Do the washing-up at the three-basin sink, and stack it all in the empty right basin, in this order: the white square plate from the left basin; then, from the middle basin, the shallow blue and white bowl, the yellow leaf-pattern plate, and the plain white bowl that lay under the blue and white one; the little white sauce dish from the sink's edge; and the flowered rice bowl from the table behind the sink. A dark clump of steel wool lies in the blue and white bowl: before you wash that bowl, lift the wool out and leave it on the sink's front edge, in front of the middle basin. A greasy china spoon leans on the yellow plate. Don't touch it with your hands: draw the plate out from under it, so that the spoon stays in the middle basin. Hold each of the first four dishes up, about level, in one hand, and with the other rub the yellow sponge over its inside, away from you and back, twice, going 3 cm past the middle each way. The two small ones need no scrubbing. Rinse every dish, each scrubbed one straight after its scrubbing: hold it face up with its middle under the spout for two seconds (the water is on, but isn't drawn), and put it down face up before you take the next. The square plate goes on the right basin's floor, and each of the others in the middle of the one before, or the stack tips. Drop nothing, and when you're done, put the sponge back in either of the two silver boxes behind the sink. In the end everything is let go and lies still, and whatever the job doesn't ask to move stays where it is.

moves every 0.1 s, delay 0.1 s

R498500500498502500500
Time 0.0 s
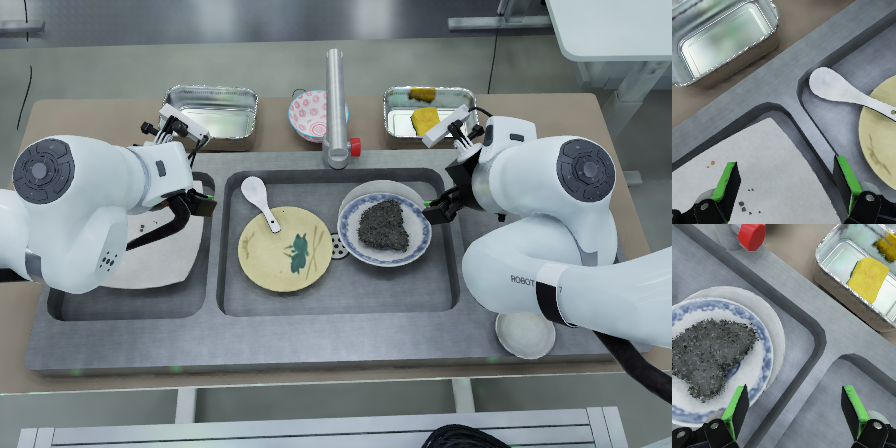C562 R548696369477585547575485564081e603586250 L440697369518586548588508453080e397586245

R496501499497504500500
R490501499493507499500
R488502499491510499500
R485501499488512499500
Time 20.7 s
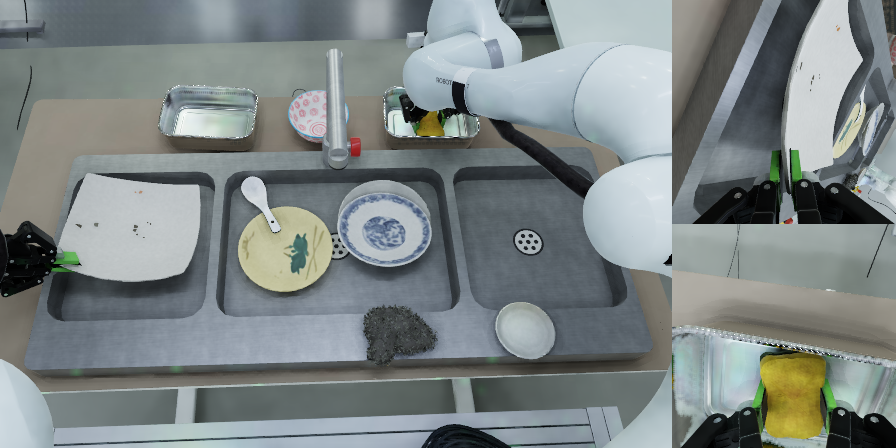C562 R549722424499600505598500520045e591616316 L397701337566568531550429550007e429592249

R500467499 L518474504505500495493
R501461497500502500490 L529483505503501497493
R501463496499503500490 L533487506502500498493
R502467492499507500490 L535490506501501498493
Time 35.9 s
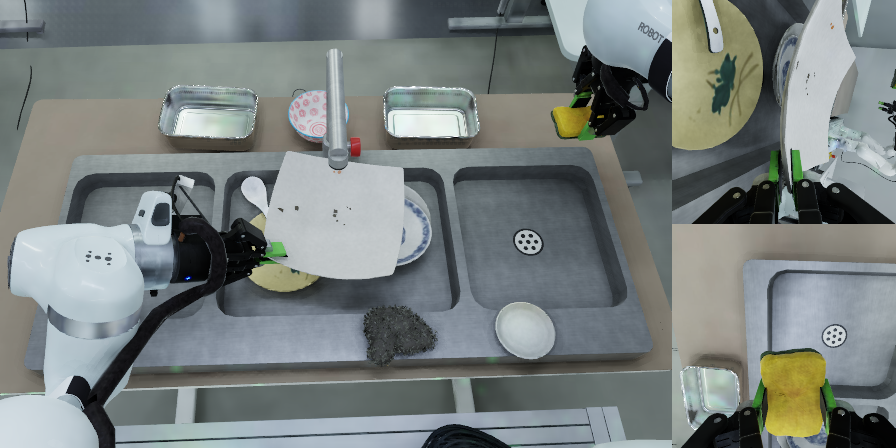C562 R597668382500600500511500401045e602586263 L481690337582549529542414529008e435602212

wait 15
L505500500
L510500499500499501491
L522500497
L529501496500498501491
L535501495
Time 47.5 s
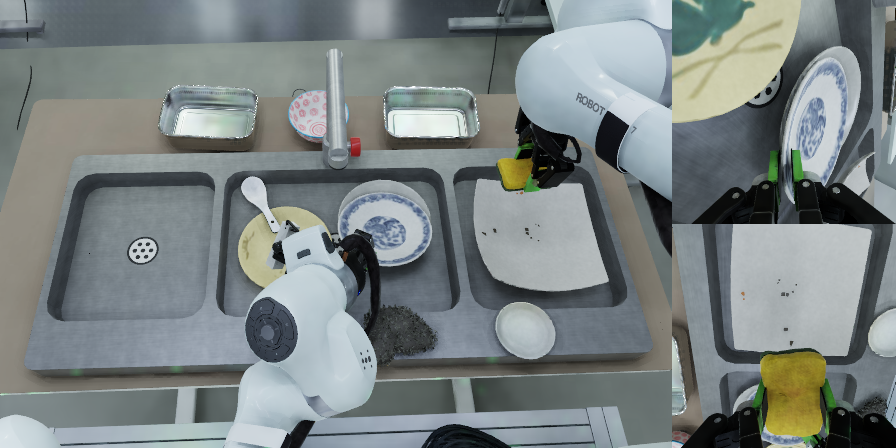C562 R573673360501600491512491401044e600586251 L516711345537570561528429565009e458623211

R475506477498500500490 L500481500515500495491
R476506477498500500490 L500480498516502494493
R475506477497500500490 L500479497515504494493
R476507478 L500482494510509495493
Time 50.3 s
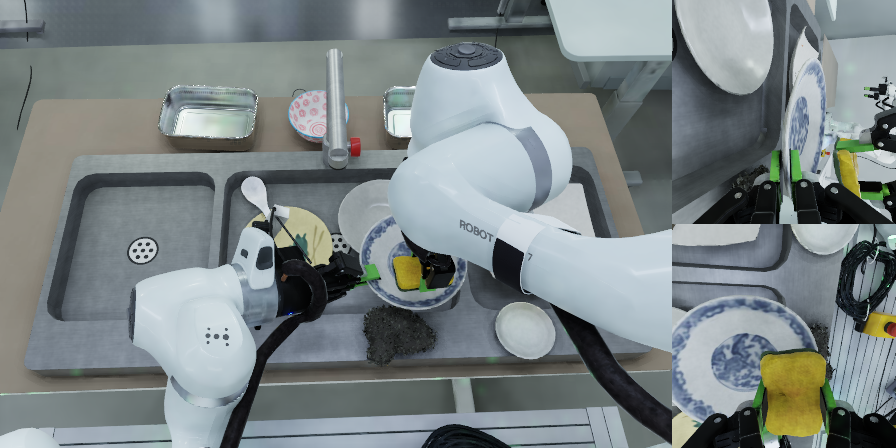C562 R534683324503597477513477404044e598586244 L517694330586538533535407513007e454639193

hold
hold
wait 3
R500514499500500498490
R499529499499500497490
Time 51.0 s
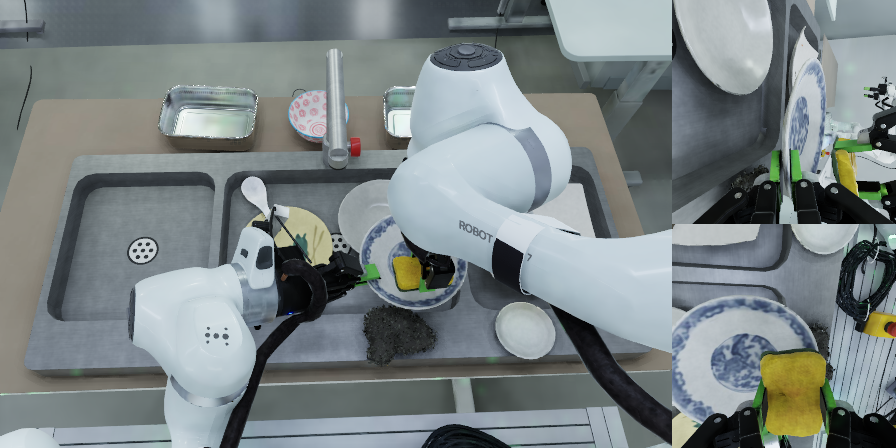C562 R534684324503597477513477404044e597586244 L517693330587538533535407514006e454639193

R499532500500500497490
R500519502 Le498489504
R501506501 Le497486505
R501504505508499499490
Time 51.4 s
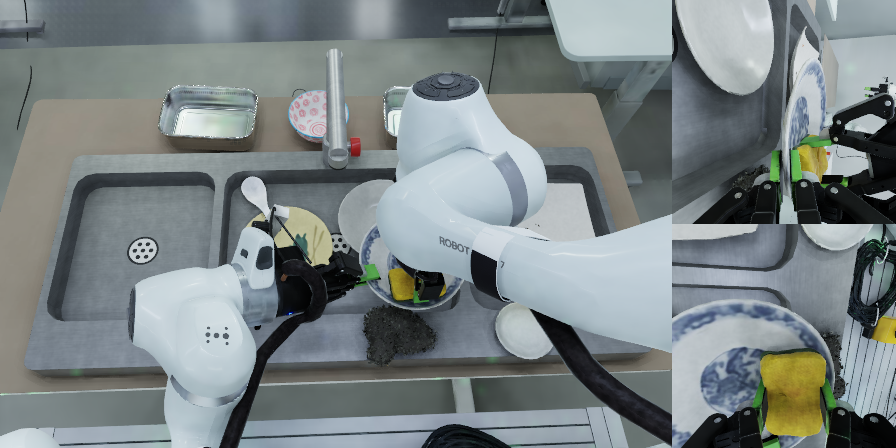C562 R533693324505597477512476404044e596586248 L517694330586538533536408514006e453637193

R501505512517499499490
R502505517522499499490 L501498500
R503505518521499500490 L501498500e498493503
R502503525519499500490 Le498490504
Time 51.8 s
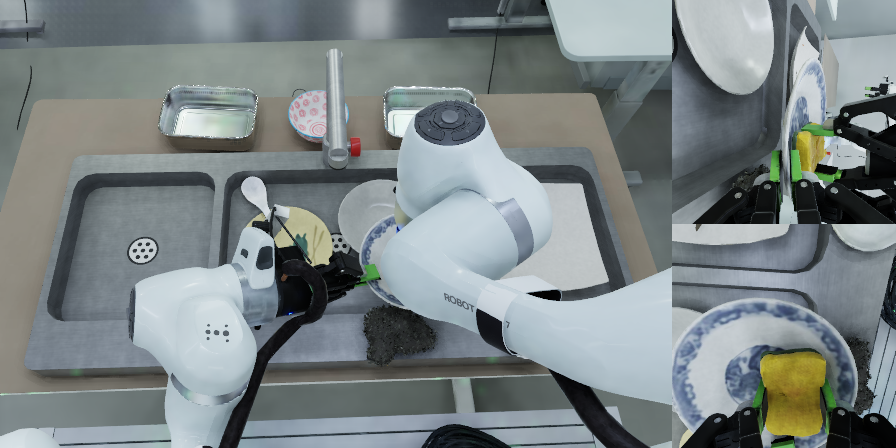C562 R533694330505600500514499401044e597587240 L517694330586538533536408514006e453634194

R502501528519499500490
R502499526520499499490 L501497500
R503499524520499499490 L501498499
R503501518507500500490 L501498499
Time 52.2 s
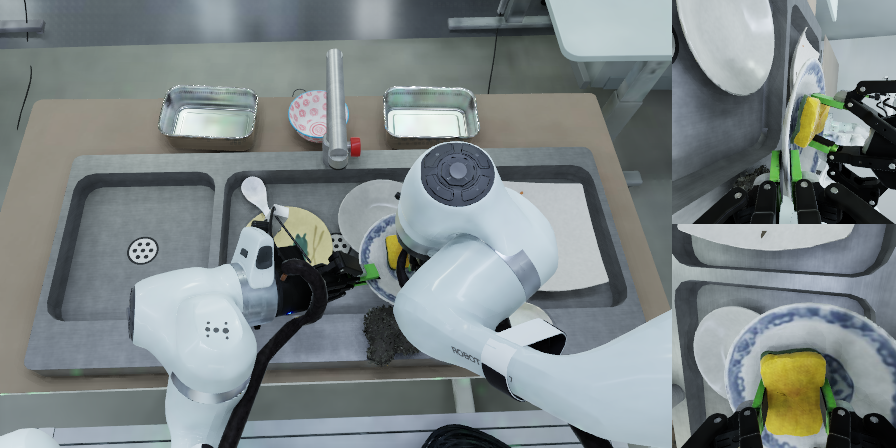C562 R533694341504596528515527405044e596588235 L517694330586538533536408514007e452632195

R502502514493501500490 Le497491504
R501503504482501500490 L501498500e497489505
R499502495480500500490 L501498500
R499502480479500501490 L501498500
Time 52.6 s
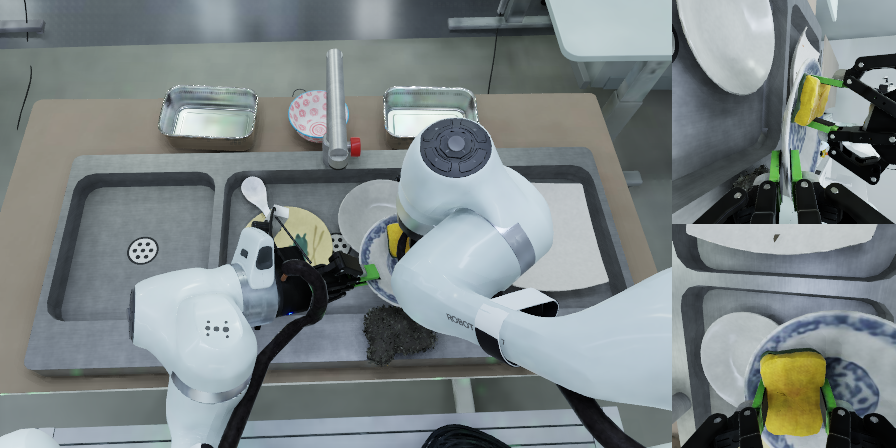C562 R533695344505598518514517402044e595587242 L517694330586538533536408514007e451630196

R498502474479500501490 L500497501
R499500473479500501490 L500498501
R499498474479500500490 L500498501e498493504
R499496472479500500490 L499498502e498491505
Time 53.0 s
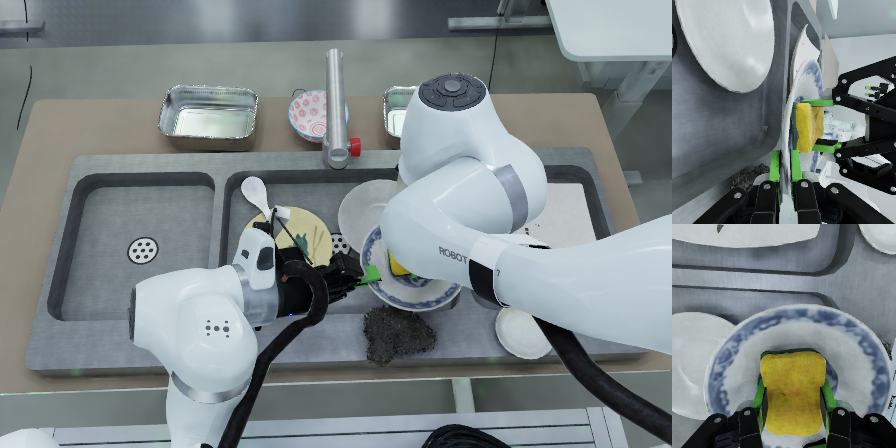C562 R533695335504599489513488402044e595586250 L518694329587538532536408514007e451629196

R498495474479500500490 L499497503
R499498480493500501490 L500497503
R500501485506499500490 L500498502
R501504494518499500490 L500499502
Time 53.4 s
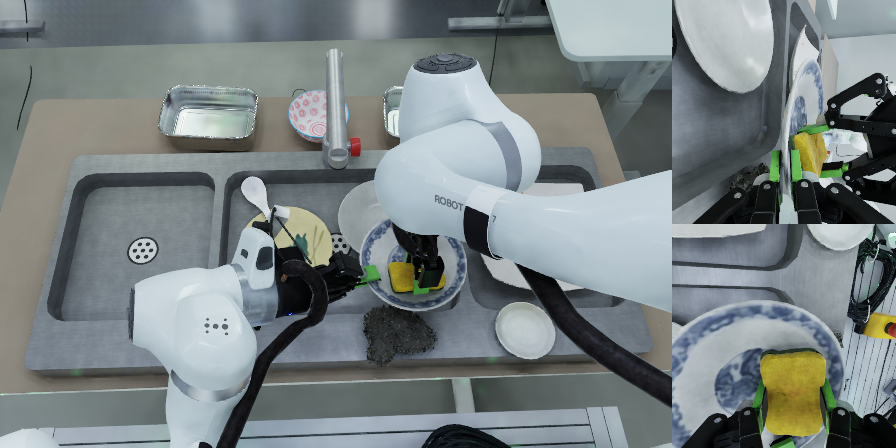C562 R533694327504596471513471405044e594586254 L517694329587538532536408514007e450626197

R501505503520500499490 Le499493504
R502507518520500500490 Le498492505
R502507522519499500490
R502503525519499500490
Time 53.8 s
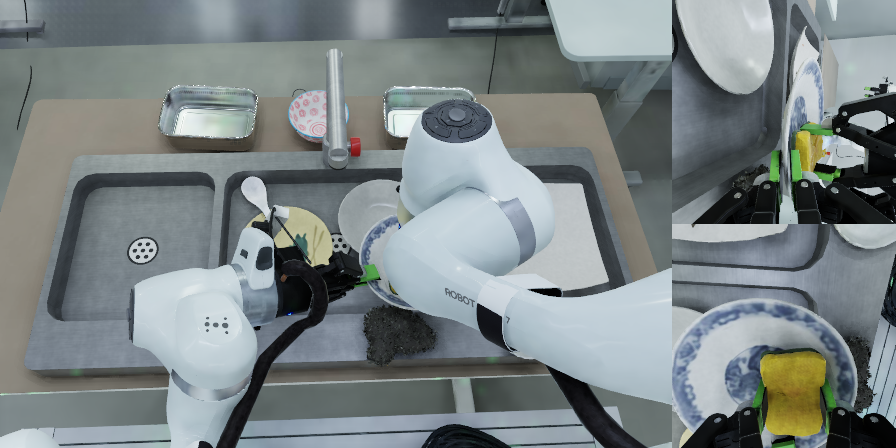C562 R533695330503600499514498401044e596587239 L517694330586538533536408514007e450625198

R503500526520500499490 L501498500
R503499526520500499490 L501498500
R502500525520500499490
R502502519507500500490 Le498493504
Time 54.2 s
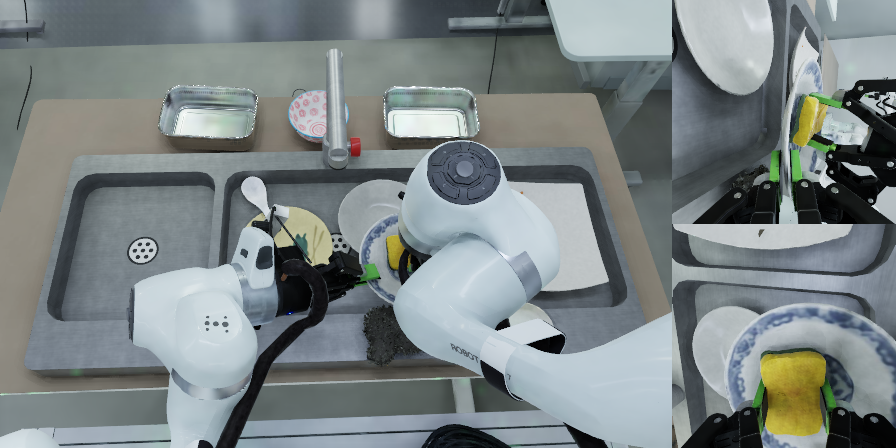C562 R533694341503596527514526405044e596588234 L517694330586538533536408514007e449624198

R502503514493500500490 Le497492505
R502503504482500500490 L501498500
R500502494480500500490 L501498500
R499502479479500500490
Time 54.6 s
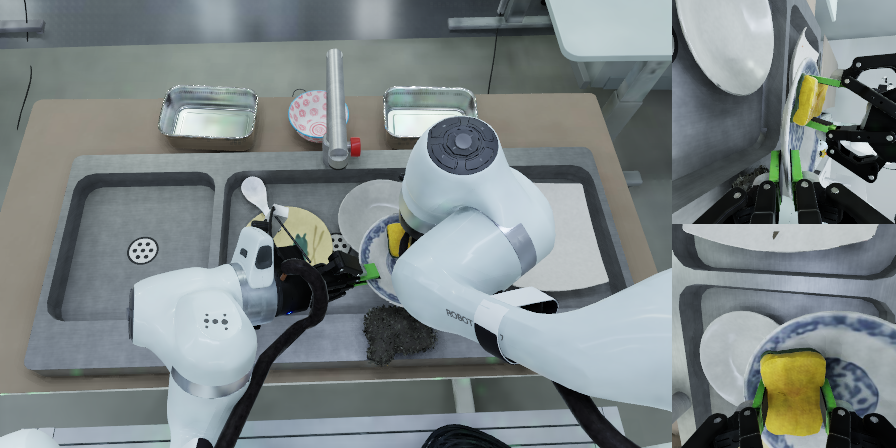C562 R533695344503598517513517402044e594587241 L517694330586538533535408514007e449622199

R498502474479499501490
R498500474479499501490 L500499502
R499498473479500501490 L500499501e498494504
R499496471479500500490 Le498493504
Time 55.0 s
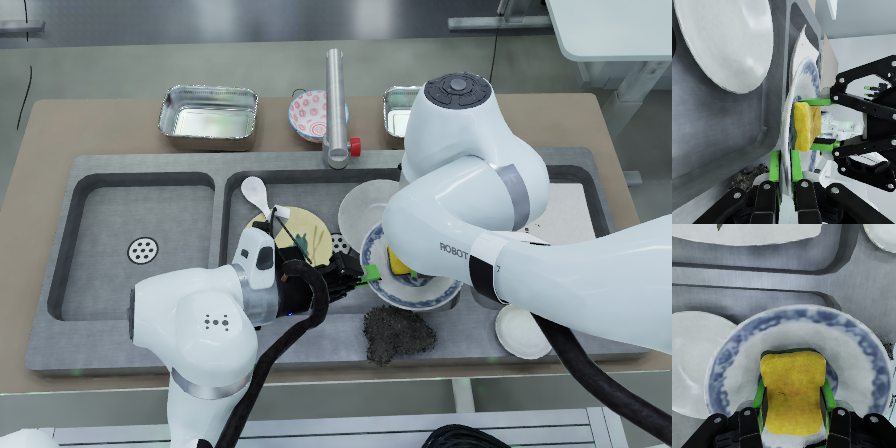C562 R533695335502599488513488402044e594586249 L517694329587538532536408514007e448622199

R499495473479500501490
R499499480493499500490
R499502484506499500490 L499499502
R500503488509499499490
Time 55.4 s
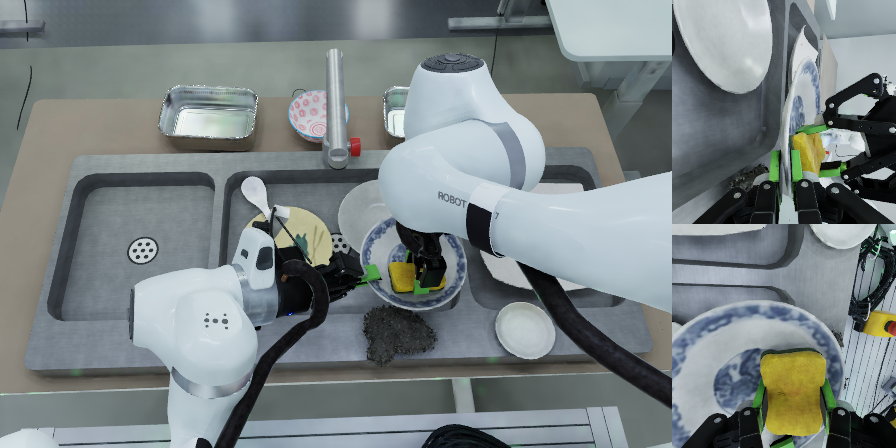C562 R533694327502596470513471405044e594586254 L517693330587538533535407513007e448621200

R502502490
R504489504
R506473508
R507464506 L501501499
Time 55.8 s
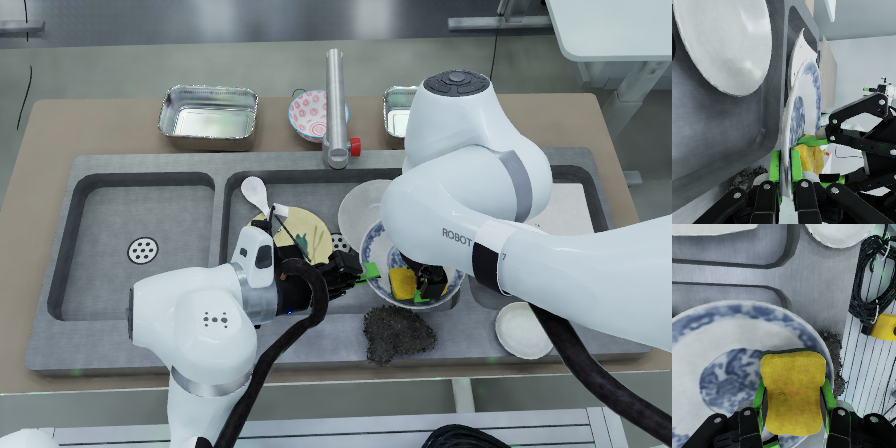C562 R534692325502597475513475404044e595586247 L517693330587537533535407513007e448620200

R514472510501500500490 L495504501e499493505
R523485518502500500490 L490504505e499492508
R528490522502500500490 L488503507
R525489521503500500490 L484502510500499501493
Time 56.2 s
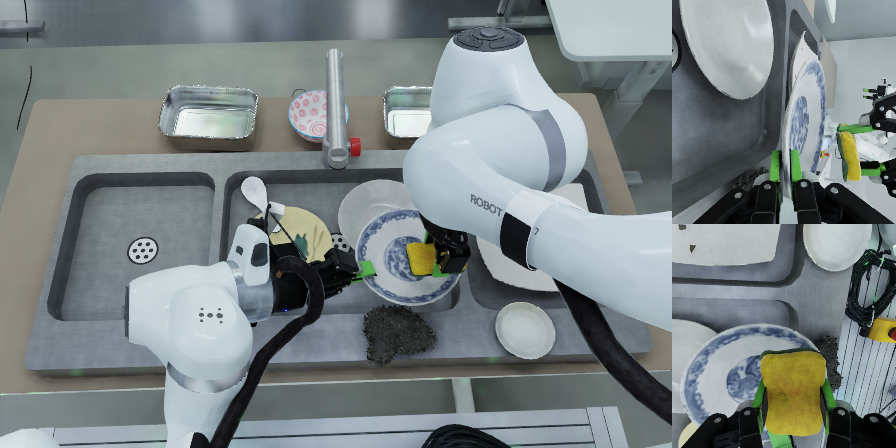C562 R540682331501597478513478403044e596586245 L515693332586537533535407514006e448619202

R525490520503500500490 L479504512
R528493522503500500490 L474504513500499502493
R529494524503499500490 L474503514500499502493
R527493523503499499490 L475503515
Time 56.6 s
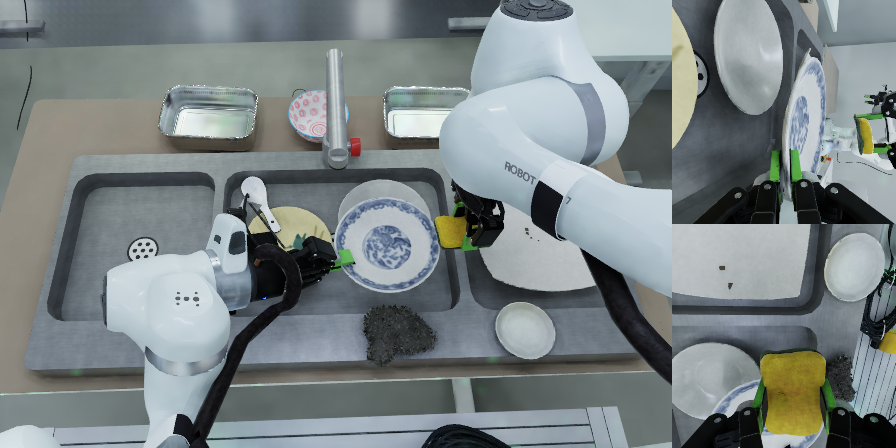C562 R551679340501598482512482402044e597586245 L506694337585539535536408514006e450618206

R527493523503500500490 L476504513500499502493e502491515
R527493523 L475504514500499502493e502490517
R527494524503500500490 L476503514
R527494524 L477503513500499501493
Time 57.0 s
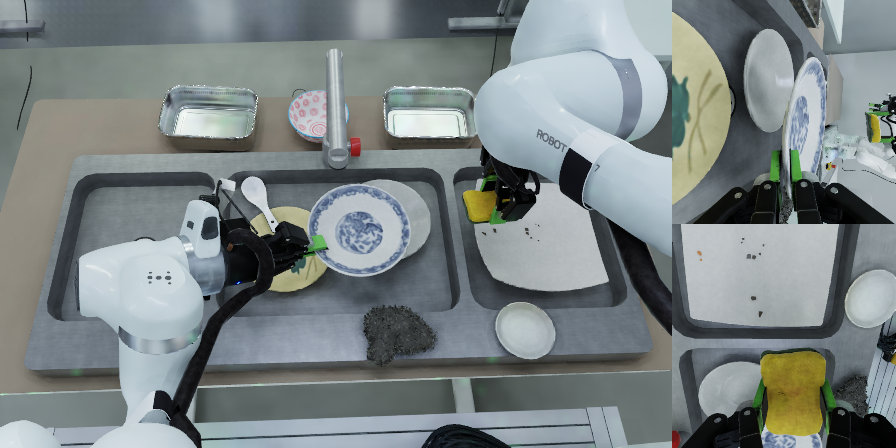C562 R562676350501599486512486402044e598586247 L496694343583540538538409515006e451615211

R527493523503500500490 L482504510
R528493523503500500490 L487502507499499501493
R527493523503500500490 L492502504
R526494522503500499490 L494502502
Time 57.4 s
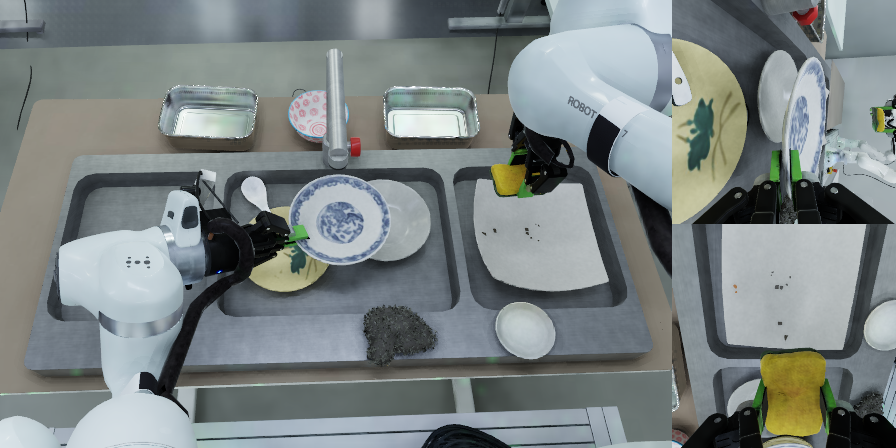C562 R573673360500600491512491401044e599586251 L489695348582541539538409516006e453614216

R527493524503499500490 L498502500
R528493524503499500490 L501502498
R528493523502500500490 L500502498
R524494521502500499490 L500502498e495494502
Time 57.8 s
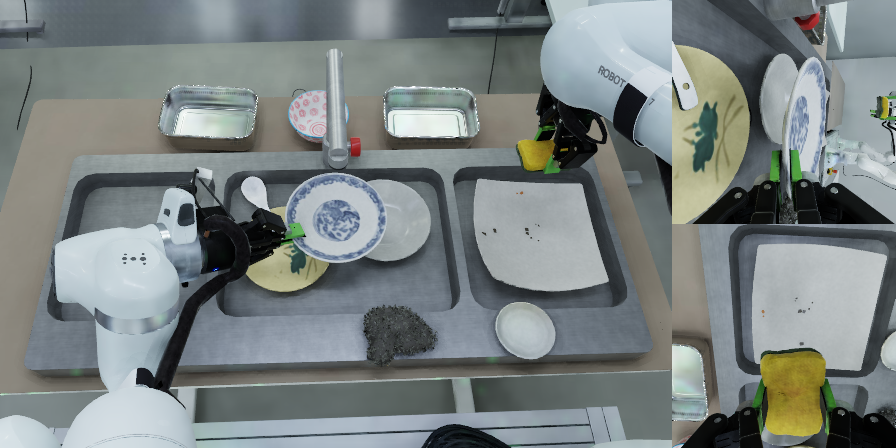C562 R584671370500600495512495401044e600586255 L488695348582541539538409516006e453614217

R520495518502500500490 L500502498e495494502
R517496514 L500502499
R510497508501500500490
R508498507 L500502499
